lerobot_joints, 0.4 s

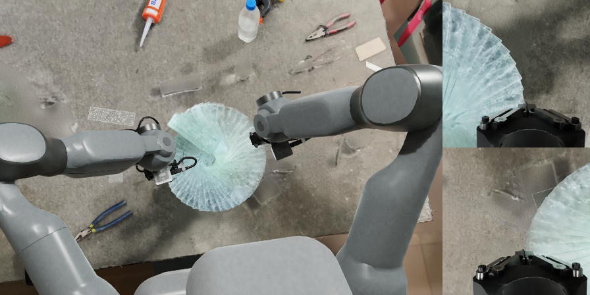R joints 62 71 -131 113 -18 15 -26, 402 -166 128, 12 -3 -99, -25 97 -6, 0. L joints 143 66 -68 -103 5 -4 44, 346 135 45, -10 3 -99, -19 98 5, 0. Camera 114 -1 1313, 23 -3 -97, -14 -99 0
{"right_j1.pos": 62.4, "right_j2.pos": 71.2, "right_j3.pos": -131.1, "right_j4.pos": 112.8, "right_j5.pos": -18.0, "right_j6.pos": 14.8, "right_j7.pos": -25.8, "right_grip.pos": 0, "left_j1.pos": 143.2, "left_j2.pos": 65.8, "left_j3.pos": -67.8, "left_j4.pos": -102.8, "left_j5.pos": 4.7, "left_j6.pos": -4.1, "left_j7.pos": 44.2, "left_grip.pos": 0}

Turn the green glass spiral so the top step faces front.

{"right_j1.pos": 61.0, "right_j2.pos": 71.1, "right_j3.pos": -129.7, "right_j4.pos": 107.8, "right_j5.pos": -28.9, "right_j6.pos": 20.1, "right_j7.pos": -19.8, "right_grip.pos": 0, "left_j1.pos": 145.1, "left_j2.pos": 64.2, "left_j3.pos": -69.8, "left_j4.pos": -106.8, "left_j5.pos": -1.6, "left_j6.pos": 6.0, "left_j7.pos": 44.7, "left_grip.pos": 0}
